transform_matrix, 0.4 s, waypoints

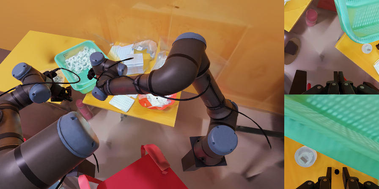R 418 166 16, 0 0 -100, 87 -50 0, 23. L 310 360 125, 10 -29 -95, 32 -90 30, 4. Camera -193 -28 964, 52 -2 -86, -6 -100 -1
right matrix: 0.499 0.867 0.001 0.418 0.867 -0.499 0.000 0.166 0.000 0.001 -1.000 0.016; gripper: 0.023
left matrix: 0.941 0.324 0.103 0.310 0.340 -0.896 -0.287 0.360 0.000 0.305 -0.952 0.125; gripper: 0.004

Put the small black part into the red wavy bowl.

right matrix: 0.493 0.870 0.002 0.419 0.870 -0.493 0.001 0.167 0.002 0.001 -1.000 0.014; gripper: 0.020
left matrix: 0.941 0.323 0.104 0.309 0.339 -0.896 -0.287 0.360 0.001 0.306 -0.952 0.125
